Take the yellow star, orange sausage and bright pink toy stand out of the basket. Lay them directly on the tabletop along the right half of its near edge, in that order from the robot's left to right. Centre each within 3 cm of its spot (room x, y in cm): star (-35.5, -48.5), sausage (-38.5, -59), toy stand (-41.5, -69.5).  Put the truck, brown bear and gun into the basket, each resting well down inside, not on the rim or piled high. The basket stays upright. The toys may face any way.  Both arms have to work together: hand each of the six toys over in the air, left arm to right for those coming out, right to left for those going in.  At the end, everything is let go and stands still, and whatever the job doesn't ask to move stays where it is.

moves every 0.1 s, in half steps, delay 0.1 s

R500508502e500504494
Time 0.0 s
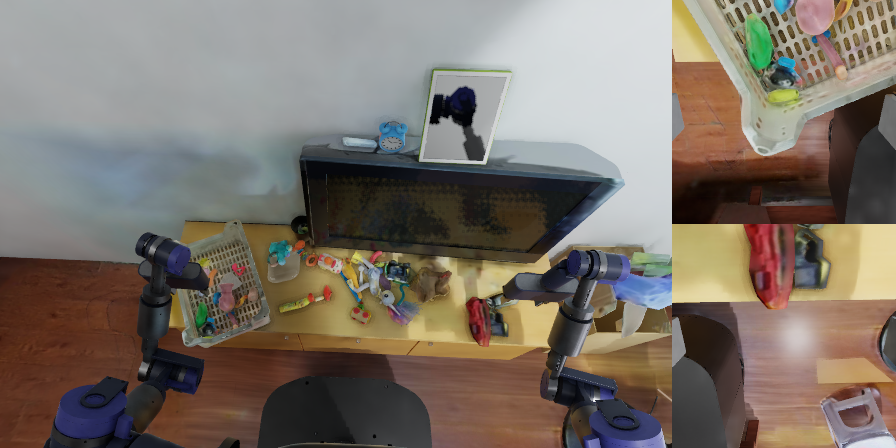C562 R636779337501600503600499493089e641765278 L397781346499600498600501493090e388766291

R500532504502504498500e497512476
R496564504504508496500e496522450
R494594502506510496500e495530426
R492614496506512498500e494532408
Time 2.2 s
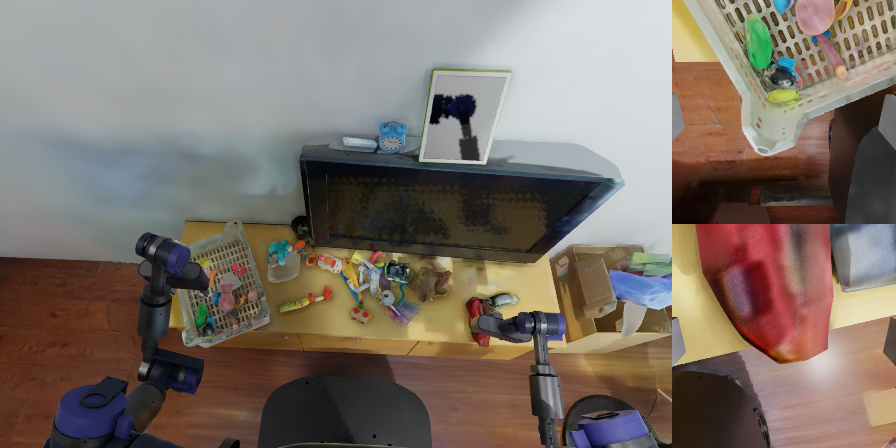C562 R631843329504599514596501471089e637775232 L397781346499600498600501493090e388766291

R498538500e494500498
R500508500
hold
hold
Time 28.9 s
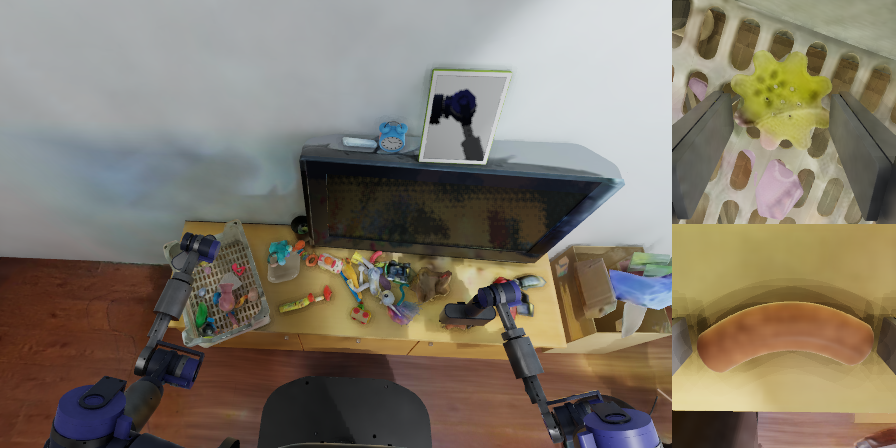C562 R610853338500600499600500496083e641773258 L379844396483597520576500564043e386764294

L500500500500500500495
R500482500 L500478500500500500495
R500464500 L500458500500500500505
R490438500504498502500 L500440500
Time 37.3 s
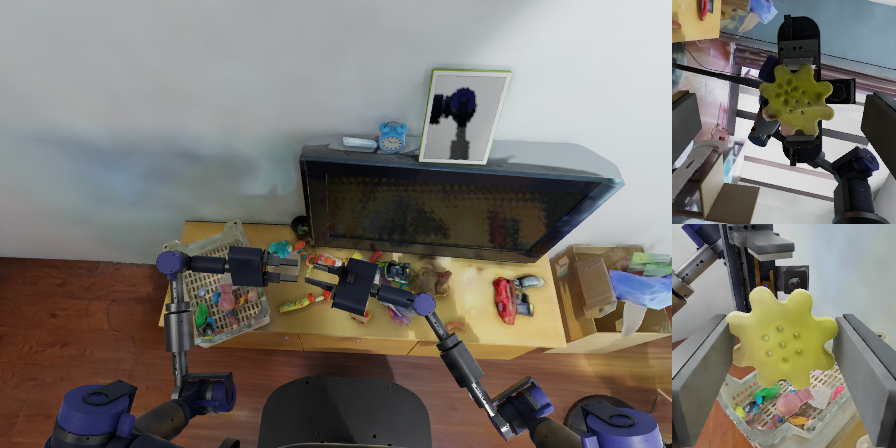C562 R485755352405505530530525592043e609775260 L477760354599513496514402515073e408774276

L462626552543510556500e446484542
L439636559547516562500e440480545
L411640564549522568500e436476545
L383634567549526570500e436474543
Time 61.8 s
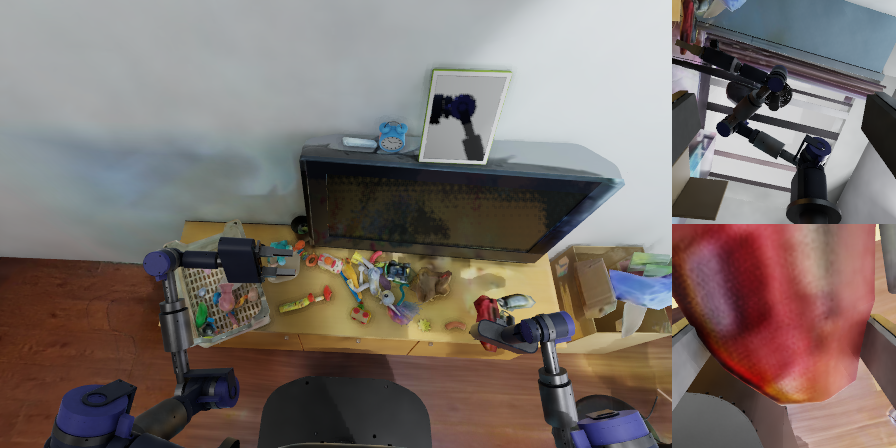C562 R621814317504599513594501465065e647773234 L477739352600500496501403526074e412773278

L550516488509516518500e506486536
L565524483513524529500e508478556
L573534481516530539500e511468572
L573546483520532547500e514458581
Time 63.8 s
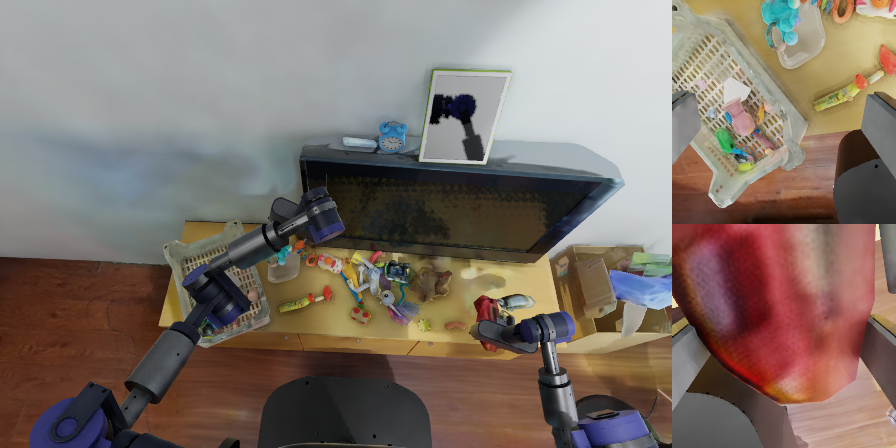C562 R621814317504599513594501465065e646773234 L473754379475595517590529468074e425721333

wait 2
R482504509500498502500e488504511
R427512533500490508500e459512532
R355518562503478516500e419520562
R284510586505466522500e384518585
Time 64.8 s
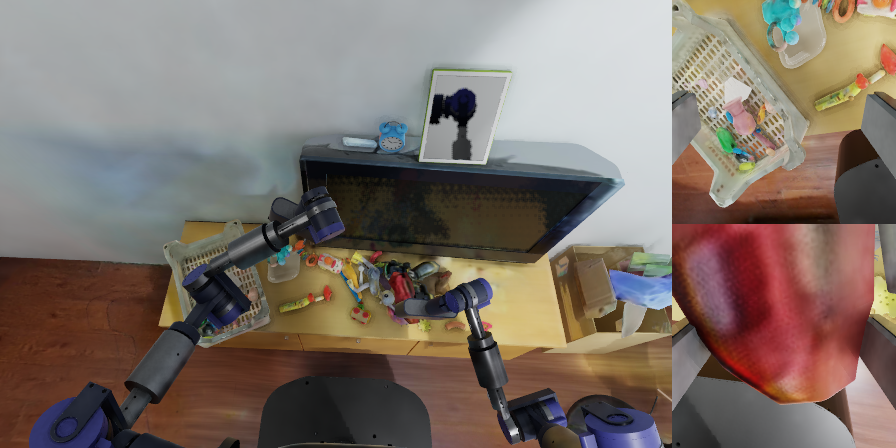C562 R557813339480597516598520502065e612775259 L472754379475595517590530468074e425721333

R226416546524446507500e360448592
R303432525520460505500e401460562
R330426511522464499500e412452552
R288406507530452495500e387430563
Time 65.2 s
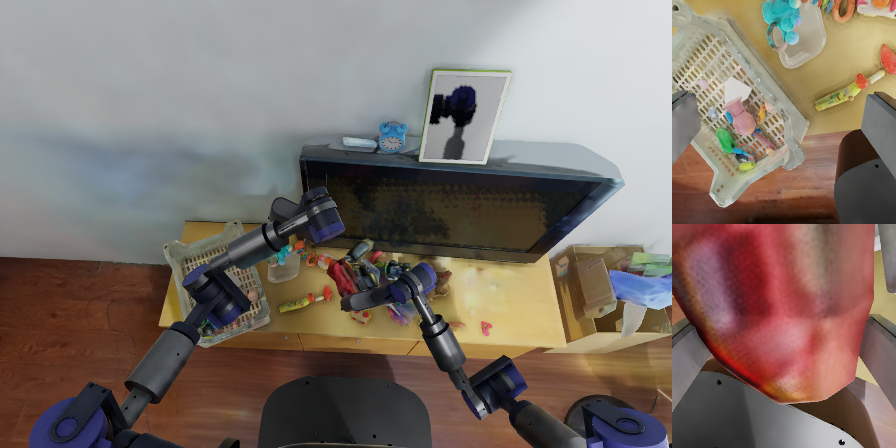C562 R515801345472593522592521533065e590767273 L472754379475595517590530468074e425721333

R280392496534448495500e382420557
R345418491528464493500e416436538
R414450492518480495500e451460520
R466480495508492498500e482486507
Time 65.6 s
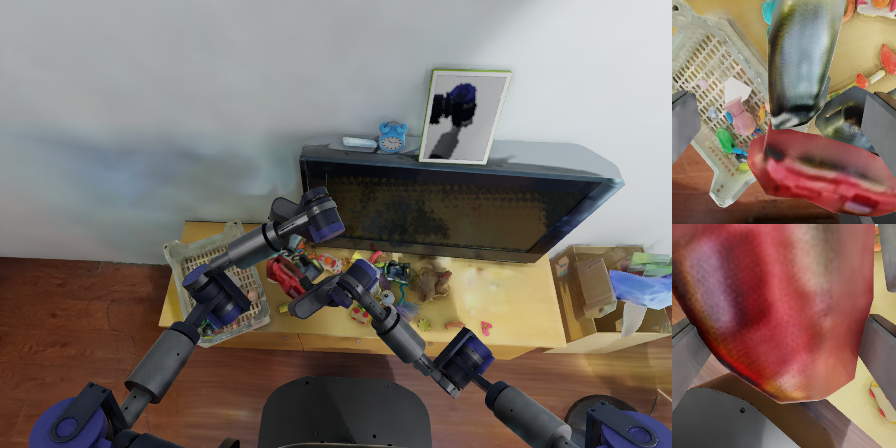C562 R478782344467589531579507561065e572754283 L472754379475595517590530468074e425721333

R492496498
hold
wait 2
L488534511e484518495
L465596526500500498500e453548484
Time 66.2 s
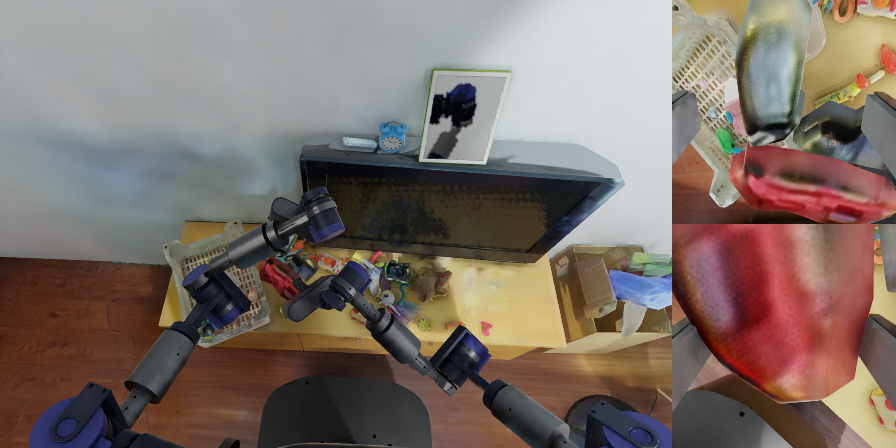C562 R476781343467589532577506563065e570752283 L472755379475595517590529468074e424722332

L457610526e445554480
L472560511e470528489
L494514502
hold
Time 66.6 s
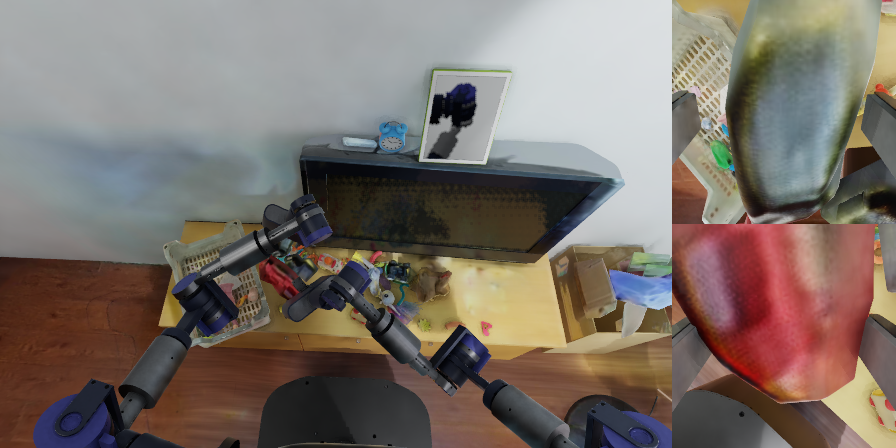C562 R476781344467589532577506563065e570752283 L465770383475595516591529469074e417729330

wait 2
L500500500500500498494
L500500500500500498494
L500500502500500500488
L500500500500500500488
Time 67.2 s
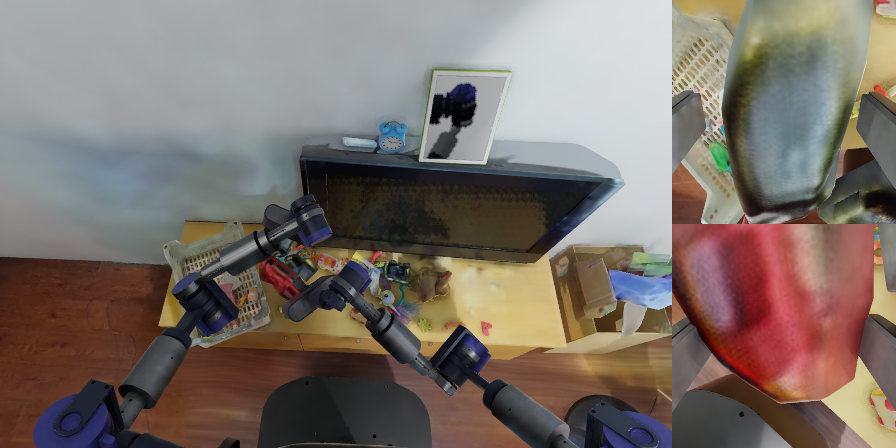C562 R476781344467589532577506563065e570752283 L466770383476595517590529469066e417729330

L500500500500500500488
L500500500500500500488
L500500500500500500488
L500500500500500500488
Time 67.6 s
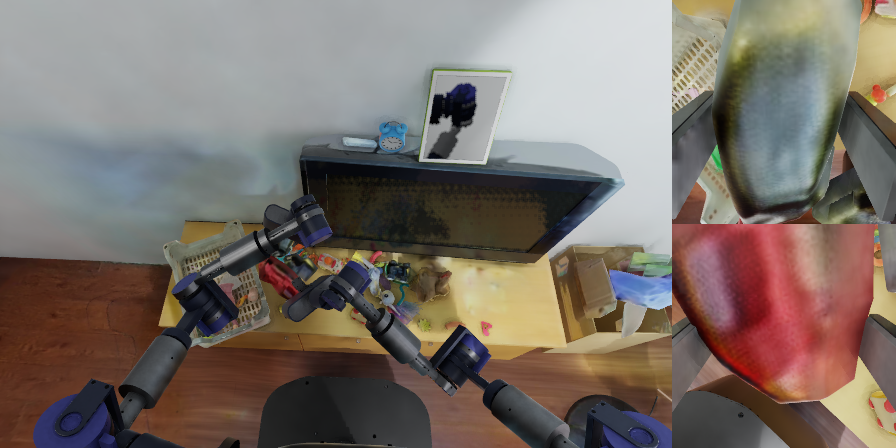C562 R476781344467589532577505564065e570752283 L466770383476596517591528468049e417729330

L500500500500500500488
L500500500500500500494
L500500500500500500494
L500500500500500500494
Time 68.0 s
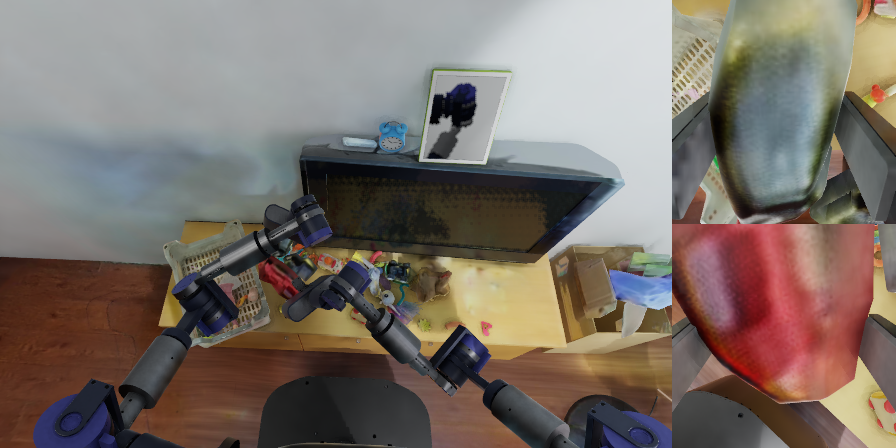C562 R476781344467589532577505564065e570752283 L466770383476596517590528468047e417729330

L500500500500500500504
hold
hold
R500500500500500500525
R502500500500500500525
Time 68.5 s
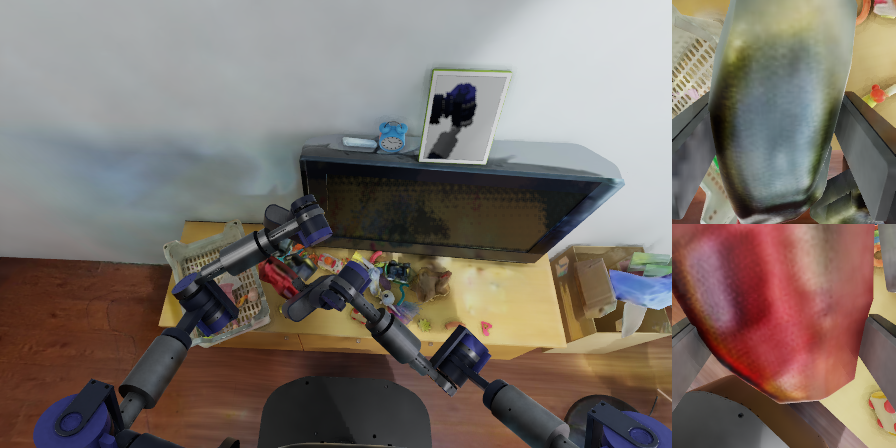C562 R476781344467589532577506563072e570752283 L466770383476596517590528468048e417729330

R500498500500498500511
hold
hold
hold
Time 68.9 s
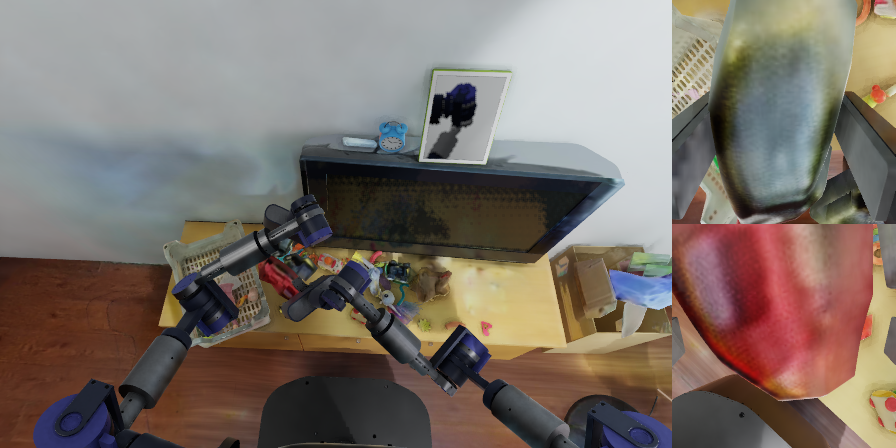C562 R476781344467589532577506563090e570752284 L466770383476596517590528468048e417729330

R508482494
R513464487
R525448483e521494531
R539440478e530494541
R559438479
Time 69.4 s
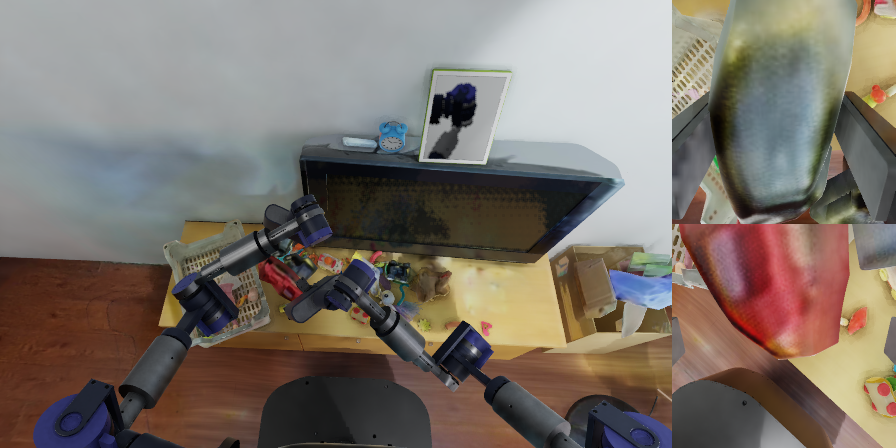C562 R480773341467589532577506563090e572752286 L466770383476596517590528468048e417729330

R571440477
R569446479
R561452481e538496534
R534474491e527494529
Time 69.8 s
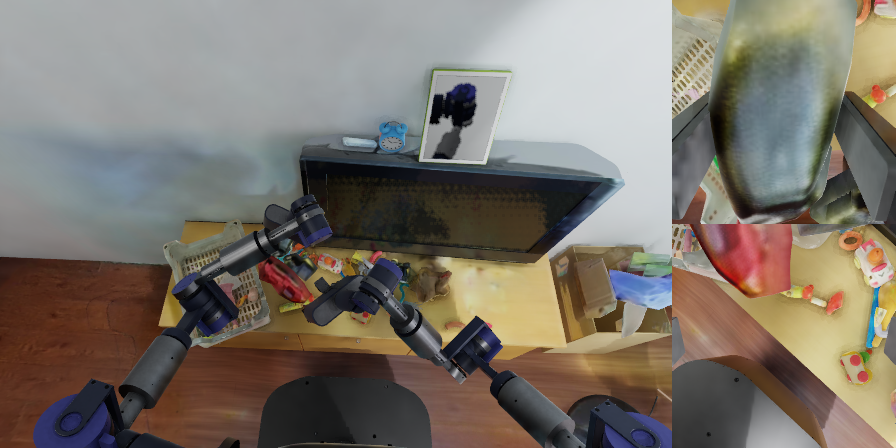C562 R494761336468589532577505563090e577752291 L466770383476596517590528468048e417729330

R510492502
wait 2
Le498500500
L496504502500504500500e496502500
L494510502498508500500e492504498
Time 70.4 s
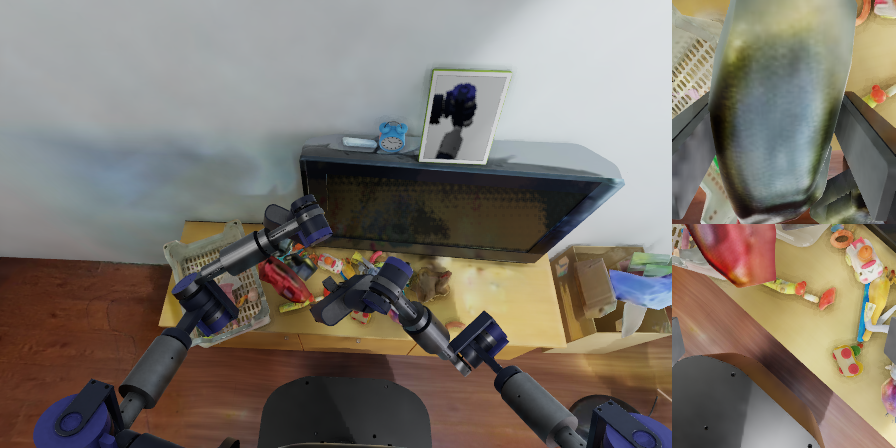C562 R497758336468589533577505563090e580751294 L466770383476596517590528468048e416729330

L492514502494514500500e488506499
L486518503492518502500e484506499
L482522503492520502500e480508497
L482526505492524500500e476512495
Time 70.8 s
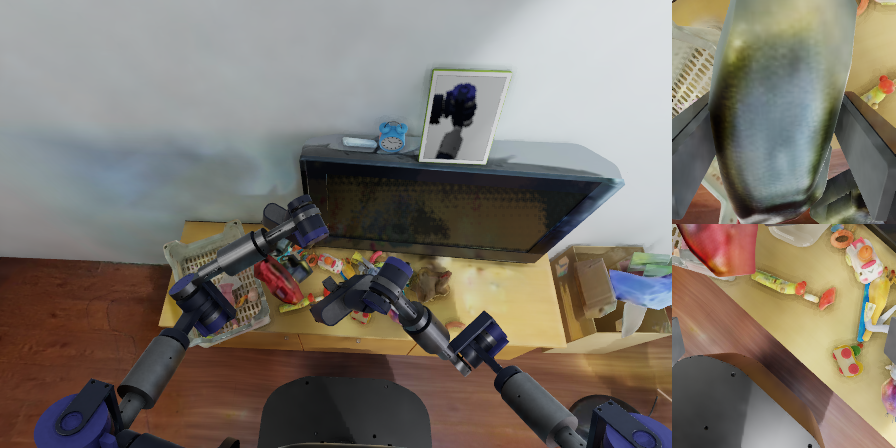C562 R497758336468589533577505563090e580751294 L464773384477596516586528457048e414730330

L478530505490528500500e470512495
L474534503490530500500e468512495
L472536503490532500500e466514494
L470538503488536501500e464514492
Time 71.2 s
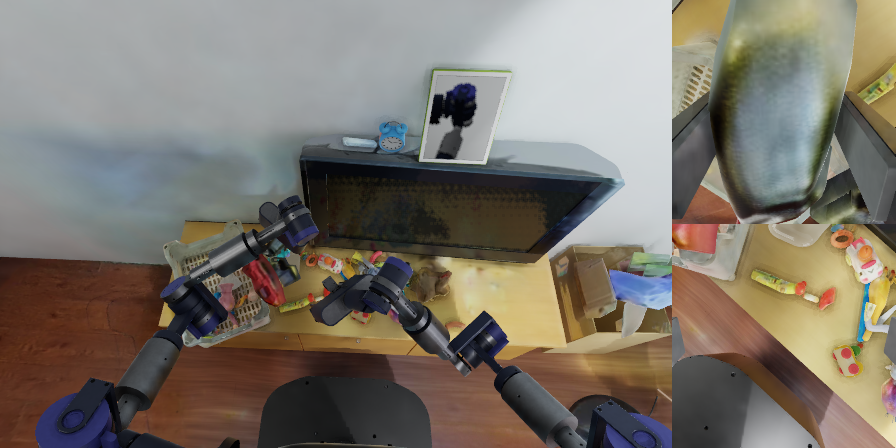C562 R497758336468589533577505563090e580751294 L459779385480597514574524437048e408733329

L468540503488538501500e462512492
L466542501490538500500e460512490
L464542500490540500500e458514490
L462542500488542501500e457512488
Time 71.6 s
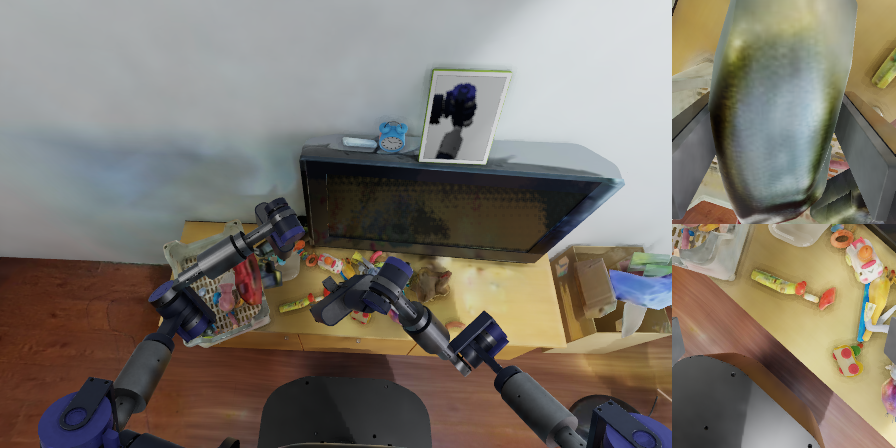C562 R497758336468589533577505563090e580751294 L453788386483598511552518417048e400735327

L460542500488542501500e457512488
L458542500490544498500e455512486
L458542498490544498500e453510484
L458542496490544500500e455508484
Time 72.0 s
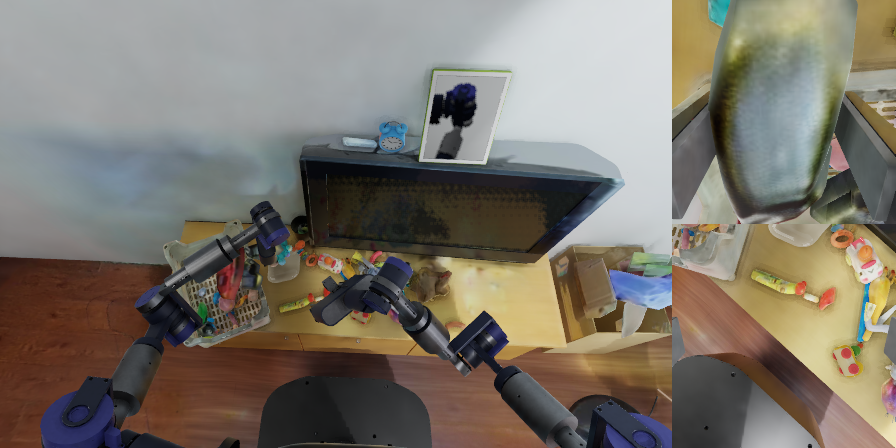C562 R497758336468589533577505563090e580751294 L445797386487599508521511403048e391738324

L458538496492544498500e455508484
L456538496492544498500e453508482
L456538494492542498500e455506482
L458534494494542498500e457504482
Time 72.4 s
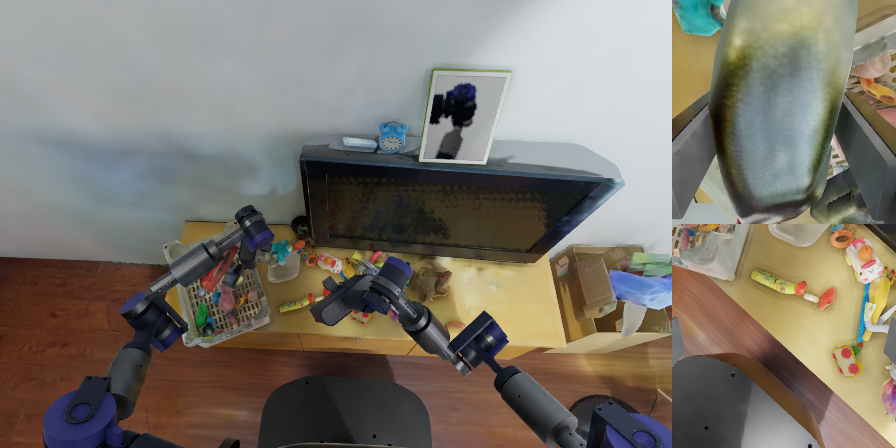C562 R497758336468589533577505563090e580751294 L436805385490599506487505401048e382739321

L458532492496540498500e457504482
L460530492496538498500e459502482
L460530494496538500500e463500484
L462526494496536500500e467500485
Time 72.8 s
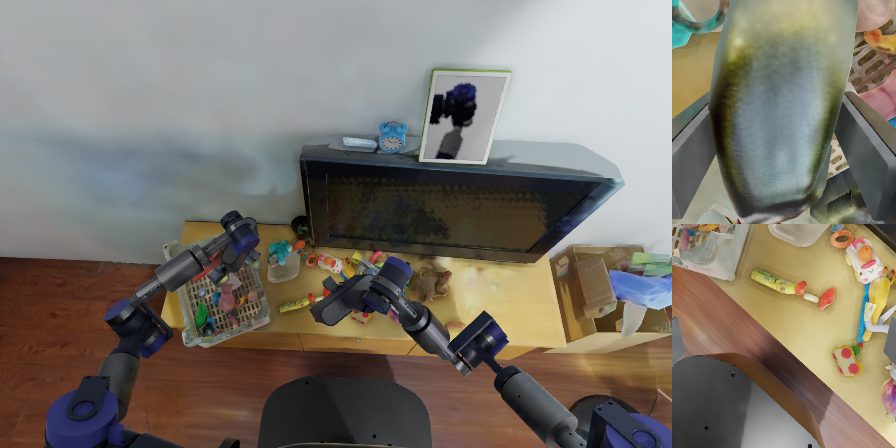C562 R497758336468589533577505563090e580751294 L428811384493600505457502410048e373740317

L464524494496534498500e467500485
L468522493496530498500e469500485
L470518493498528498500e473498485
L474516493498526498500e473498487
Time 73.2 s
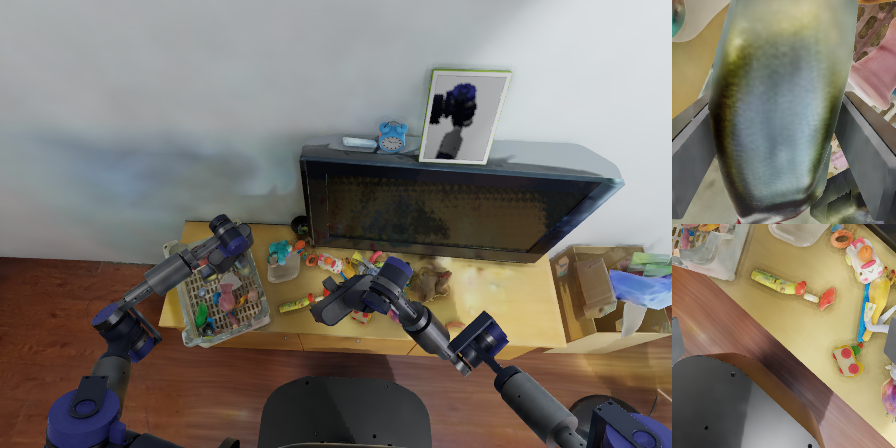C562 R497758336468589533577505563090e580751294 L421816382496600504436500424048e367740314

L476514495498522500500e477498489
L480510497500518500500e484498491
L484508497500514500500e486500491
L488508497500510500500e490500494
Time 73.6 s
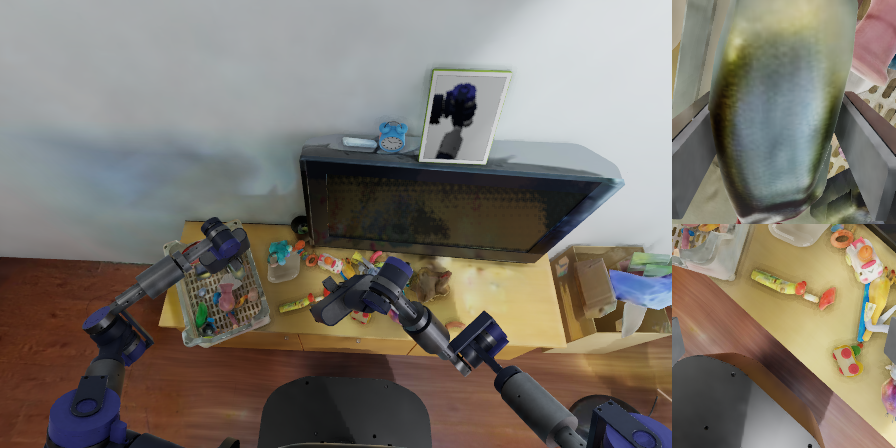C562 R497758336468589533577505563090e580751294 L417818381497600504424500434048e363740312

L494504498e494498496
Le498498500
hold
hold
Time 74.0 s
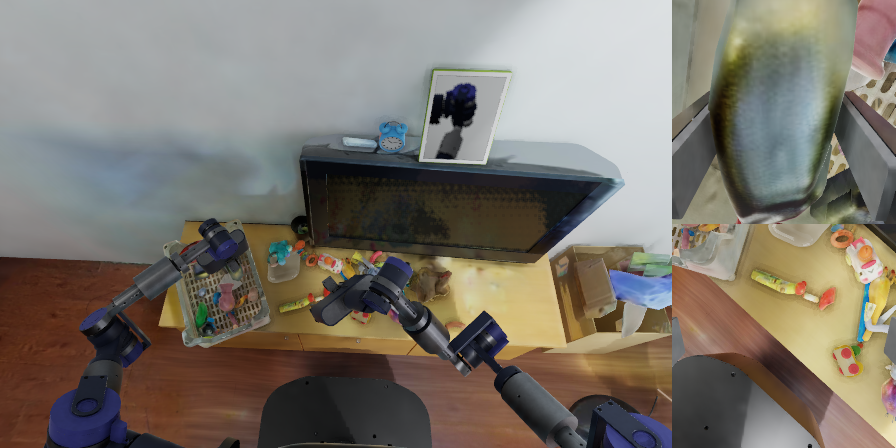C562 R497758336468589533577505563090e580751294 L415819381497600504423500437048e362740311

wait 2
L502532500e508508498
L504600502e526526491
L500650496e539540482
L500624490e535534484
L498556492e518516493
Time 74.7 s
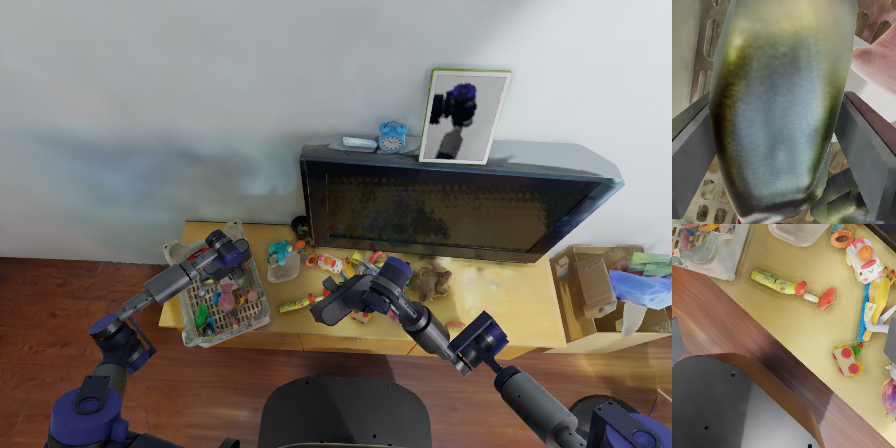C562 R497758336468589533577505563090e580751294 L415840381497600504423500437048e365744309

L498512498
hold
hold
hold
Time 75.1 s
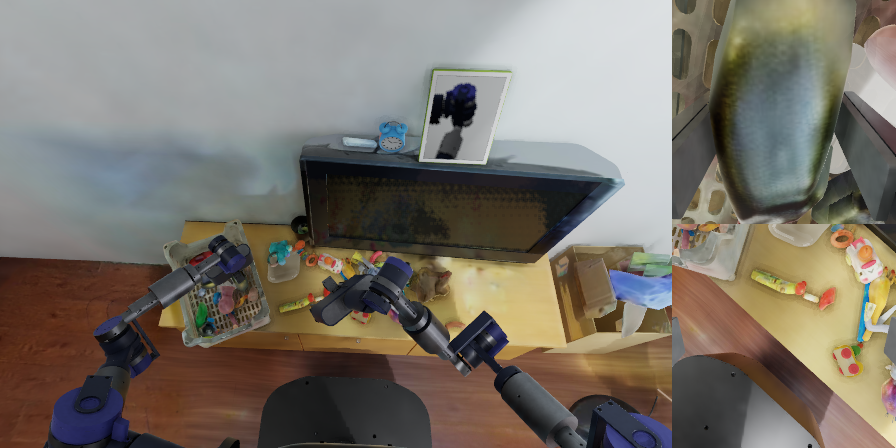C562 R497758336468589533577505563090e580751294 L414844381496600504422500437048e367746308

hold
R502502502e502502498
R511510514494500502500e508506498
R519522527488498503500e514508497
R530536543482496505500e520512495
R540548552478496509500e528516493
